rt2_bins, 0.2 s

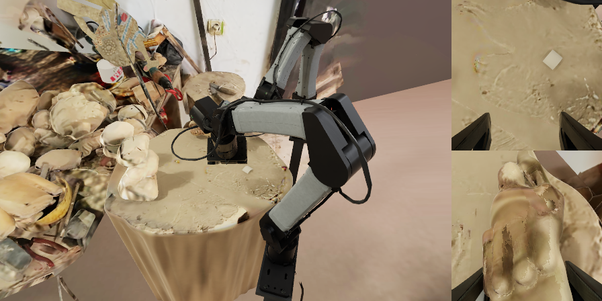R 277 -116 41, 77 -9 -63, -7 -100 6, 58. L 189 117 118, 7 -54 -84, -97 -23 7, 59. Camera 14 753 662, 22 -76 -61, -96 -28 1

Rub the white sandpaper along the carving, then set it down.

0 118 128 129 130 127 155 209 123 114 115 125 126 99 122
